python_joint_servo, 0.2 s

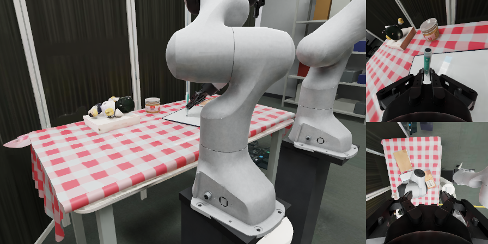R joints -1 -41 0 -131 -1 93 45, 340 -260 469, 4 -1 -100, -100 2 -4, 85. L joints -40 46 -9 -93 58 112 -148, 539 -122 60, 45 57 -69, 43 -81 -40, 14. Camera -323 641 378, 72 -60 -33, -64 -77 0
right.servo_j([-0.019, -0.711, 0.002, -2.291, -0.011, 1.623, 0.782])
right.gripper.move(0.085)
left.servo_j([-0.706, 0.801, -0.161, -1.615, 1.016, 1.950, -2.577])
left.gripper.move(0.014)

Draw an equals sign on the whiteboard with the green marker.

left.servo_j([-0.717, 0.840, -0.164, -1.551, 1.003, 1.928, -2.560])
left.gripper.move(0.001)
